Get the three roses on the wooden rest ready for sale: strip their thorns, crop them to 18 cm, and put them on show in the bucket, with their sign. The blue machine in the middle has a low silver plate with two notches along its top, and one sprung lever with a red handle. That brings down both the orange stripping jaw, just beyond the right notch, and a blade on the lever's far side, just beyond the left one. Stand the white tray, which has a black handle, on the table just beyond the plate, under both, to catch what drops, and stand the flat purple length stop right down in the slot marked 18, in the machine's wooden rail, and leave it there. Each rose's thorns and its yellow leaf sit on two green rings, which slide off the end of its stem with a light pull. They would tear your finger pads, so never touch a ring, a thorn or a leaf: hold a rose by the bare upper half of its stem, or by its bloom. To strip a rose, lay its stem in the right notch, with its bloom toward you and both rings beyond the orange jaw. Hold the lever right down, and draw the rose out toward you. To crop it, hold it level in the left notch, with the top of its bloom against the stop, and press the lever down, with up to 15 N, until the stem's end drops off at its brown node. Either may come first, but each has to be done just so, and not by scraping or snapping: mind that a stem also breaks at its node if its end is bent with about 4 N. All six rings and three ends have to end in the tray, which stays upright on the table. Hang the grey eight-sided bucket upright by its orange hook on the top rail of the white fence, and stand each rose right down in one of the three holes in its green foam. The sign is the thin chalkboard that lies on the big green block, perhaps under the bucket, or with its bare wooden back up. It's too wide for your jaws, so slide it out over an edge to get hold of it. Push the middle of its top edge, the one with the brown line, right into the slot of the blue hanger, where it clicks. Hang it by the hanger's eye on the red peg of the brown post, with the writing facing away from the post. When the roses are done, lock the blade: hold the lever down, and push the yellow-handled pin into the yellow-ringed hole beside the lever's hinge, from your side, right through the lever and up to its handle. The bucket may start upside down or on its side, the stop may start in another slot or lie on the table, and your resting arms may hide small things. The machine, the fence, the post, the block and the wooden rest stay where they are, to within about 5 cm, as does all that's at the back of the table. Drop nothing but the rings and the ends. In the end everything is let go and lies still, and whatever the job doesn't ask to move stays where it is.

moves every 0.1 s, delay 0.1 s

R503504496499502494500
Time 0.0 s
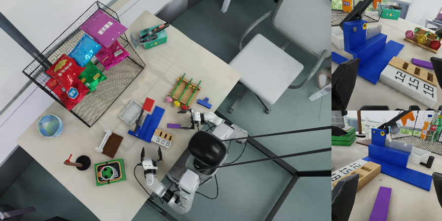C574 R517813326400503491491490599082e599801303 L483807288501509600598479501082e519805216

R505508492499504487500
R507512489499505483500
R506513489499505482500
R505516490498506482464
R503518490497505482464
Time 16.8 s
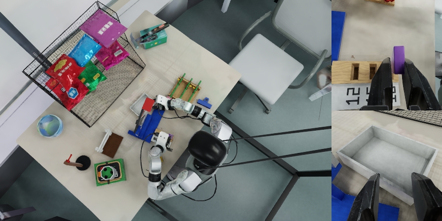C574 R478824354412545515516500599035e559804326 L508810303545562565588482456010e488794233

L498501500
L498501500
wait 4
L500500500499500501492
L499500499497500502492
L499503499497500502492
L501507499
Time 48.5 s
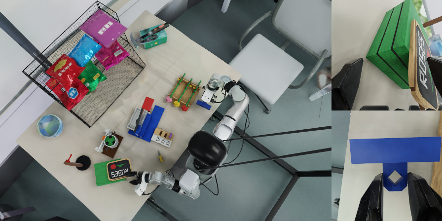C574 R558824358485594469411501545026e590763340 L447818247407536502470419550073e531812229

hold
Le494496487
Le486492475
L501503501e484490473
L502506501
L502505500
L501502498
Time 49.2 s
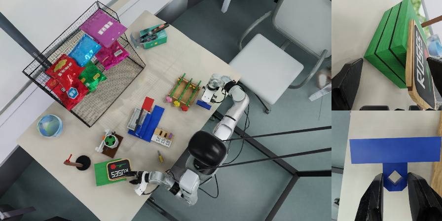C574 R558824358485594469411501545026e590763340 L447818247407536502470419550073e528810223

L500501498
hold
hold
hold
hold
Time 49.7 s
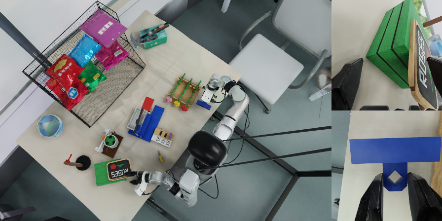C574 R558824358485594469411501545026e590763340 L447819247407536502470419550073e528810223

hold
hold
L500496506506500506482
L501492511512500511482
L501490515516500514481
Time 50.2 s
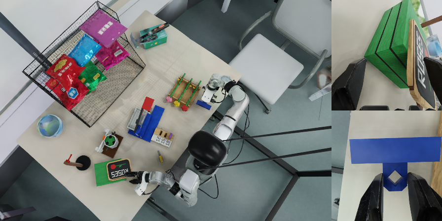C574 R558824358485594469411501545026e590763340 L448818248405531504474415545057e529810224

L501488517517501515489
L500489517517500515494
L501491516518499514500
L501494514518496513480
L501496512518495513480
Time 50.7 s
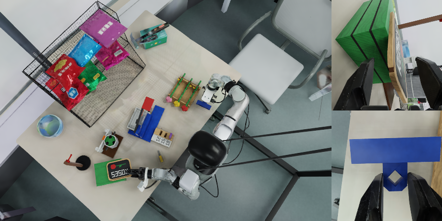C574 R558824358485594469411501545026e590763340 L448814253401508506493402521038e532812231

L501498508511496508462
L501500505505499504472
L501498503501500502486
L501501503
L501501504
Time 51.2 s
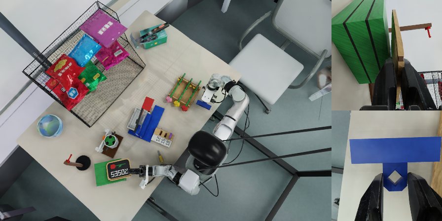C574 R558824358485594469411501545026e590763340 L448813254400500503501401512005e532813235

L501501504
L497486504497507500497
L492471504494514500497
L493471505495513501497
L497472509492505503497
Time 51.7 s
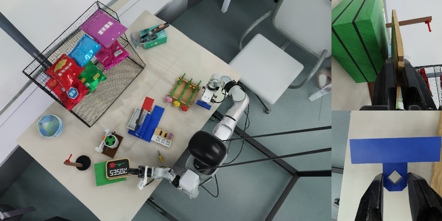C574 R558824358485594469411501545026e590763340 L446807255401501514501402517005e530813232

L500476512486497504497
L501472515480494508497
L502473515479492509497
L502478514478492508497
L502481513478492507497
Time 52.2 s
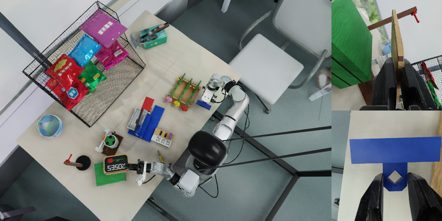C574 R558824358485594469411501545026e590763340 L447799262400498507505409541005e525813234

L502483512478492507497
L502485512478492506497
L502487512478492506497
L502488511478492506497
L501491510478492507497
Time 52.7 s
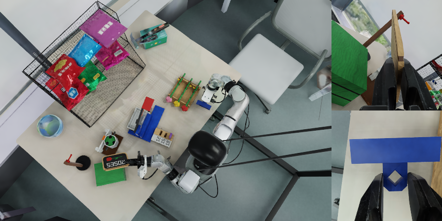C574 R558824358485594469411501545026e590763340 L448793267401490496504428569005e522814239

L501492509479493507497
L501493508479493506497
L501493507479493506497
L500493507478493507497
L499493507478492507497
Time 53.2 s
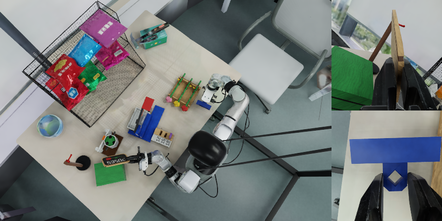C574 R558824358485594469411501545026e590763340 L448792270403480489500453588005e519814241

R490489502500499505490 L499494506481493506497
R479478504499498510490 L500495505484494505497
R471470505498497514490 L500495504485495505497
R467469503497497515490 L500494505486495505497
R467471500497496515490 L499494505486495505497
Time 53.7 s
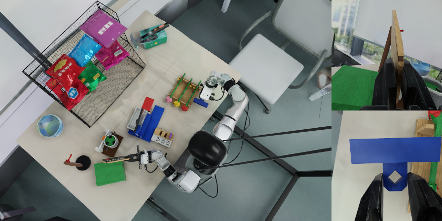C574 R550815359474591467410490543026e589763341 L448791273405471486493477597005e517814241

R467471499497497515490e491499504 L499494505486495504497
R478481499498498510490e493497503 L499495503490497503497
R479485495498499508490 L500494503490497503497
R476485491498499508490 L500494504489497504497
R466477489498498511490 L499493504487496505497
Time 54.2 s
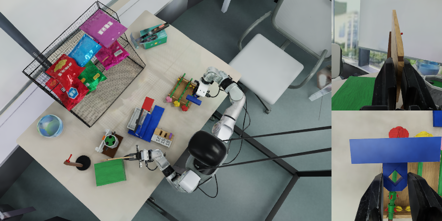C574 R538806359461585465412476540026e586763342 L448791274407465487488494599005e516813241

R475483492498498508490 L499494504491497504497
R474484489499499508490 L499494503491496504497
R471484485499499508490 L500494504490496504497
R464479481500499510490 L500493504487495504497
R474484487500499508490 L500494503491497503497
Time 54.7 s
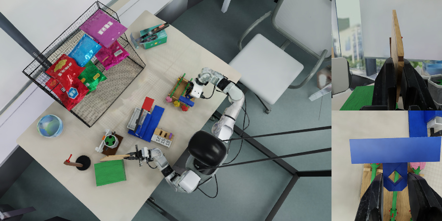C574 R526798354452579463414466539026e584762343 L448790276410459488483510598005e514813241

R475487485500499506490 L499494503491497503497
R471485483501500507490 L500492504490496504497
R465482477502499508490 L500491505488495505497
R476489484501500505490 L500493504491496504497
R476489483502500505490 L500493503491496504497
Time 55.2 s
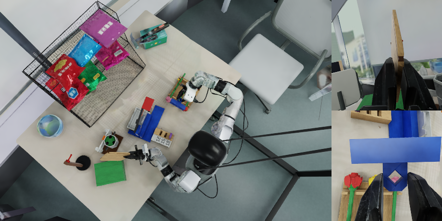C574 R515792346445575463417458538026e582761343 L448789278412453490476524594005e513813241

R473486481503500505490 L500494504489496504497
R467482475503500506490 L500493504487495505497
R478489484502500504490 L500494503491497504497
R479489485503502503490 L500494503491496503497
R476486483504502503490 L500493504490496504497
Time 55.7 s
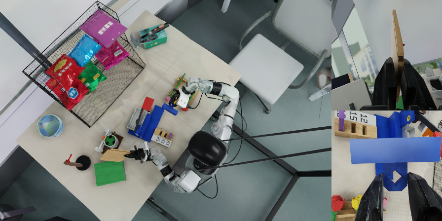C574 R505787340440573467421452538026e577762345 L449789279414449493470537588005e512812240

R469481476505502504490 L500492505487495504497
R480489485503502502490 L500492504491497504497
R480488488504503501490 L500493504491496504497
R476483487505504502490 L501492504490496504497
R470477482507504503490 L501492505488495505497
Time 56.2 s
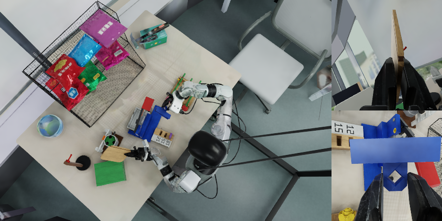C574 R494779331437572472424447537026e568761346 L449788281417444497464550579005e511812240

R481487490505504502490 L500494503491496503497
R477490492506505502490 L500493503491496504497
R470489490507506503490 L500493504490495504497
R462484486509507504490 L501492505488495505497
R462494489507508504490 L501494505487495505497
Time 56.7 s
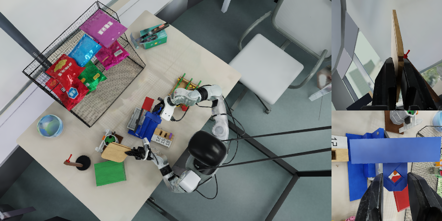C574 R483773324434573481427442535026e554758345 L450788283419441501457560567005e510812240

R462503489506508504490 L502494505486494505497
R461507487506507504490 L502494505486494505497
R473502492505505504490 L500494503491496503497
R474503491505505504490 L500494503491496504497
R471505489504505505490 L501493504490495504497
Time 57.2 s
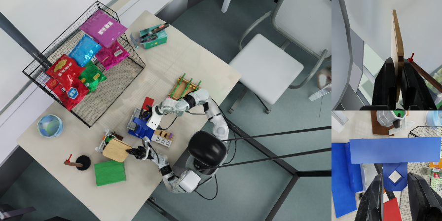C574 R470777320431572492431439539026e540758339 L450788284421439507451569553005e509811240

R466508483505504505490 L502492504488495505497
R474503490504503505490 L500494502491496504497
R479498490504502505490 L501493502491496504497
R482495488503501505490 L501493503491495504497
R482495484503500505490 L501493504490495505497
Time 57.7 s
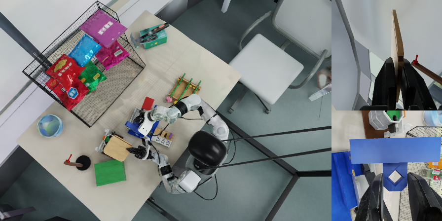C574 R460782313430571495433437539026e532760333 L451788286423437513445575537005e508811239

R485494487503501504490 L501493503492496505497
R488493489503501504490 L500495501495497503497
R491491490503500504490 L499495500498498502497
R492491490503499504490 L498495499
R492490489503499504490 L498494499
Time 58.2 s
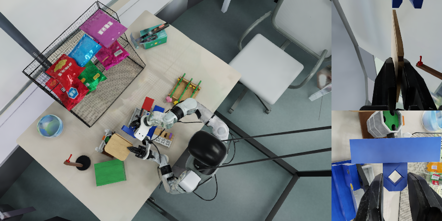C574 R456783310429571497434436540026e528760329 L452788287424437516443576530005e507810239

R492490489502499503490 L498494499
R492490489502499503490 L498495498
R494491492502499503490 L499497498
R496492493503499503490 L499498499
R497491495503499504490
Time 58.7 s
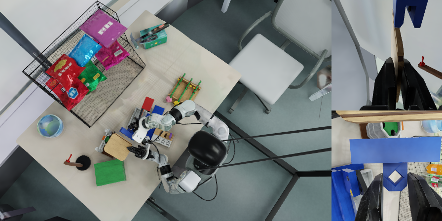C574 R455783307429571497434436540026e526759327 L451787287425435516441575530005e507810239

R497491495503499504490
R496491495502498504490
R497491495502498503490
R497493496502498503490
R498495497
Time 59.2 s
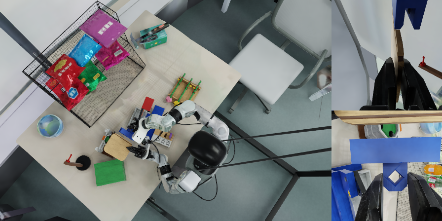C574 R454781307428569498436434539026e526759326 L451787287425435515441575530005e507810239

R499497498
R500498499
hold
hold
hold
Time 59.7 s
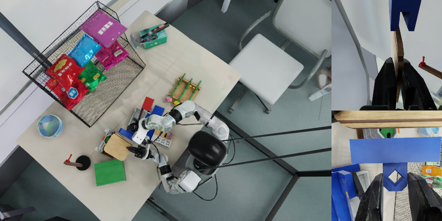C574 R454781306427569498436433538026e526759326 L451787287425435515441575530005e507810239

hold
R499499500
R498499498500501500490
R497499497
R497500496
R497500498
R497500498
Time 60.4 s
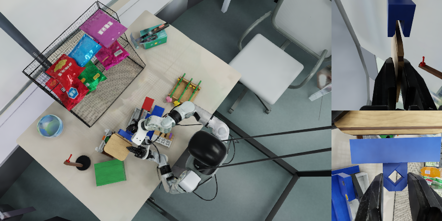C574 R453780305427568498436433538026e525758324 L451787287425435515441575530005e507810239

R498501497
R498501496
R497501495
R496500495
R496500494
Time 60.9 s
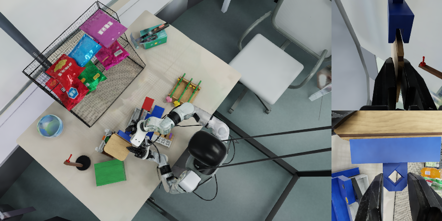C574 R452780303427568499436433538026e524758323 L451787287425435515441575530005e507810239

R496501493
R497501495
R497501494
R496500492
R496500492
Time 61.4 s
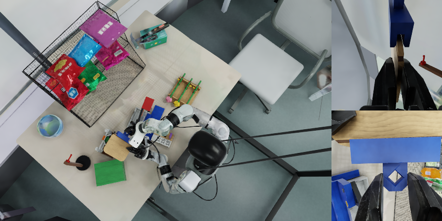C574 R450780302427569499437433539026e523758321 L451787286425436514441575529005e507810239

R498500494 L502500501
R499501498
R499501498
R499500498
R499500498
R499500498
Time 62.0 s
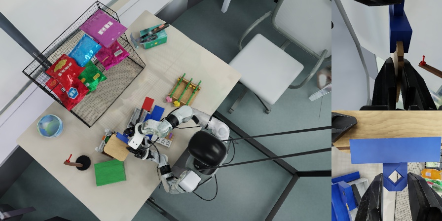C574 R450780301428569499436434539026e522758319 L451787286425436515441575530005e507810239

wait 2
R500500499500500500514
R500500500500500500511
R501500500500500500521
R503503504500501498513 L498500497
R513493504500501498508 L498500497
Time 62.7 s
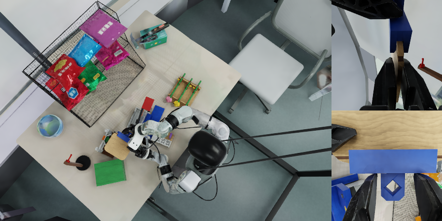C574 R450779300426568498437432538047e523757320 L452787287426435516442575531005e507810239

R523483505 L498500498
R524478500497498503500 L498500499
R521480493494494506500
R513484490491490511500
R508485490490489513500
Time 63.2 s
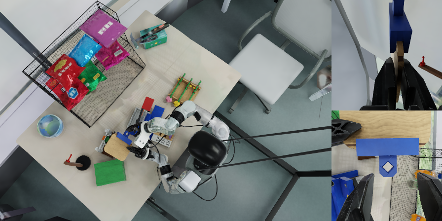C574 R457771300422562493440429537048e526757326 L451787287425435515441575530005e507810239

R505484488490487515500
R504482487491486516500
R504482488491486517500 L492503494506501494497
R504481488490486517500 L484506488511503488497
R503486491493490512500 L478507484515504484497
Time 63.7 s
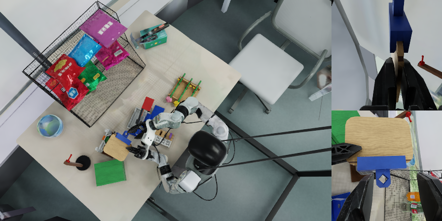C574 R459765295414540469450422538048e530764332 L449787285422439512445576534005e507810239

R501491496497495507500 L477508484516505483497
R501496499 L477507484516505483497
L477506485516505483497
R501501502 L479505487516505484497
R500501503 L480504488516505484497
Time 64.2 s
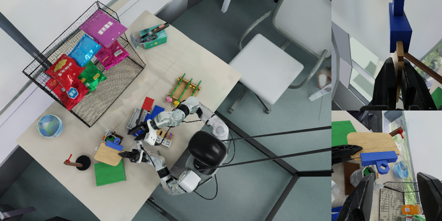C574 R459762293413534464453420537048e532767333 L439790279409459505468577555005e507810238

R500502502 L483503491516505484497
L485502492517505484497
L489501495517505484497
L492501496517504483497
L495500498516504483497
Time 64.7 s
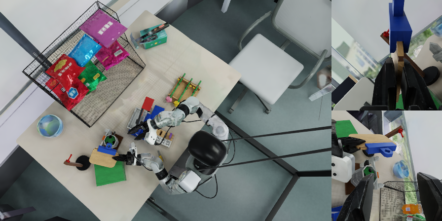C574 R459762294413534464453420538048e532767334 L434791276402481503490567573005e506810238

L496500499516504484497
L497500500516505484497
L496500502516505484497
L493498503516505483497
L490499504516505483497
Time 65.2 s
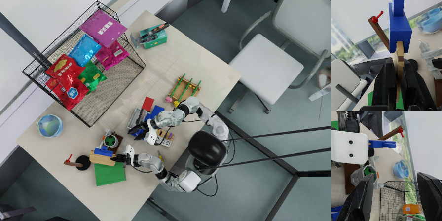C574 R459762294413534464453420538048e532768334 L431790275400504507508548587005e503808243

L484499504516505483497
L479500506516505483497
L470500506515505482497
L464501505515504482497
L461501505514504483497
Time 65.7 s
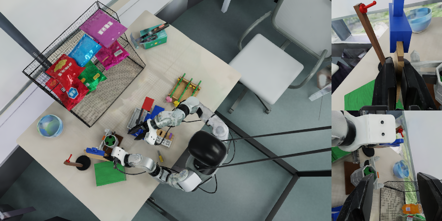C574 R459762294413534464453420538048e532768334 L420787277405526515521522595005e494801250

L463503506512504485497
L468501506510504489497
L481500505506503494497
L484500504505503496497
L485497504504503498497
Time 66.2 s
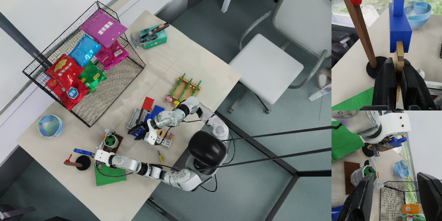C574 R459762294413534464453420538048e532768334 L408789277411540521526506596005e485790254

L483494503504503499497
L486495504503503499497
L489495504503502500497
L491495503
L492495502502502502497
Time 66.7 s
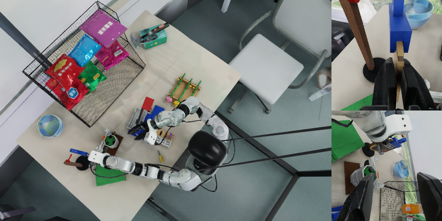C574 R459762294413534464453420538048e532768334 L403790277413543524527501596005e482785254

L491494501501501503497
L491494502501501503497
L492493502501501503497
L495491501501501503497
L497490501500501503497
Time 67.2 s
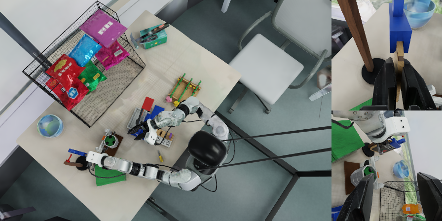C574 R459762294413534464453420538048e532768334 L400792277413544524527500596005e482784253

L498489502500502504497
L498489502500502504497
L498489502501501504497
L499492502
L499493501
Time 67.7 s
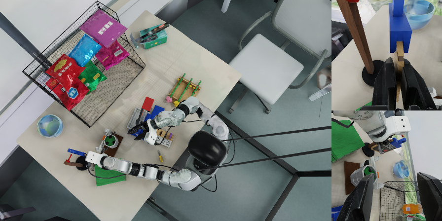C574 R459762294413534464453420538048e532768334 L400790277412542524527501596005e481783253

L500496502
L500498501
hold
hold
hold
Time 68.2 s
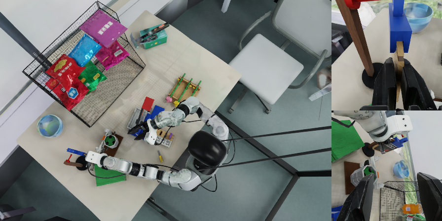C574 R459762294413534464453420538048e532768334 L400789277412541525528500596005e481783253

hold
L499500498
L498499496500501500497
L498499495
L498501495
L499503496
L498503495
L498503496
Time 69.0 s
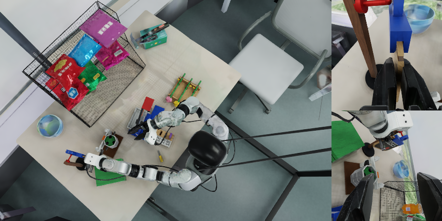C574 R459762294413534464453420538048e532768334 L399788275412540526528500596005e481782252

L498505495
L497504494
L497503493
L496503492
L496503492
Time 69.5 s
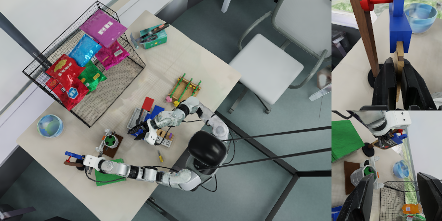C574 R459762294413534464453420538048e532768334 L398789273412541526529500596005e480781250

L496503494
L497502494
L497503494
L497502494
L497504495
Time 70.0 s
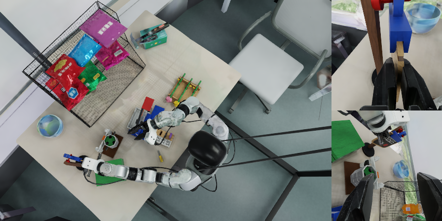C574 R459762294413534464453420538048e532768334 L396790270412540526528500596005e480780249

L498506496
L499505496
L500504498
L500504498
L500504498
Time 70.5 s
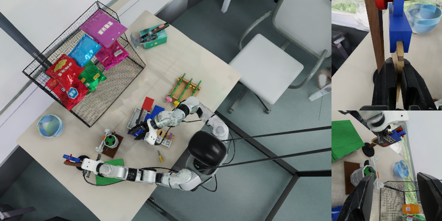C574 R459762294413534464453420538048e532768334 L396790270412540526529500596005e480780249

L500504498
L500504498
L500504498
L500503498
hold
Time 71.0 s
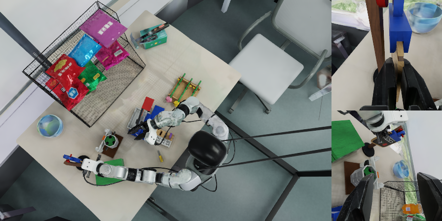C574 R459762294413534464453420538048e532768334 L395791269412540526529500596005e480780249

hold
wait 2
L500501500500501500514
L500502500500501500505
L500502500500500500523
L501503501499500499519
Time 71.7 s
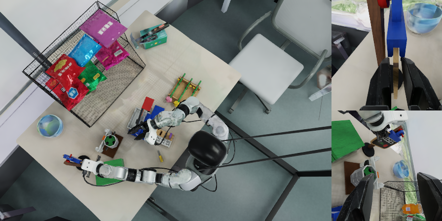C574 R459762294413534464453420538048e532768334 L395791269412540527529500596017e480780248

L501503501499500499513
L501503501
L501503501
L501503501
L501502501
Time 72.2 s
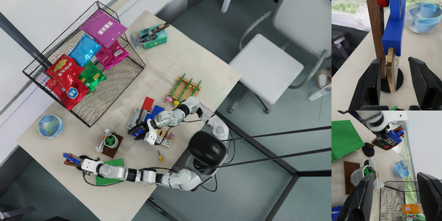C574 R459762294413534464453420538048e532768334 L395791269412540527529500596030e480781248

L514496497
L527490493
L536480493
L537474494503501502500
L538480500504506503500
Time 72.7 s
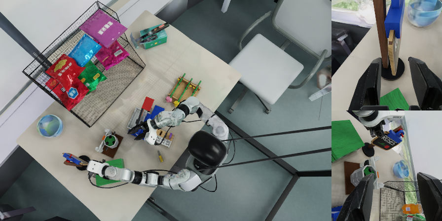C574 R459762294413534464453420538048e532768334 L406788266412541525529503596030e484789244

L539486506504512505500
L538491513505517508500
L536492518505520509500
R511505509501502497500 L530493518505519509500
R521511519502505494500 L525491515505516509500
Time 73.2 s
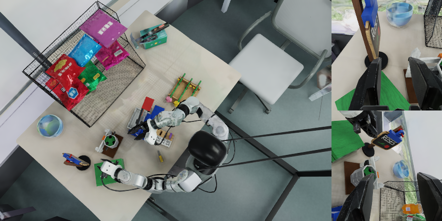C574 R460763295413535466453420538048e533768335 L422786270417533546549503587030e490798237

R530515524503506493500 L522493513505514508500
R523512513502503494500 L515494508504509505500
R523512513502502495500 L514494507503509505500
R525514516502503494500 L517496508503511505500
R530517523503505493500 L520498509503513506500
